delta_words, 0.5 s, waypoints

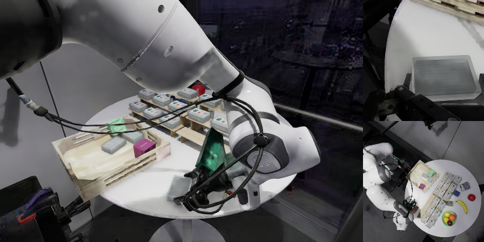R -9 441 403, -75 61 25, 31 0 95, 83. Camera 453, -1 49 87, 100 1 0

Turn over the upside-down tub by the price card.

R right 4 up 3 away 2 tipaway 0 open 1
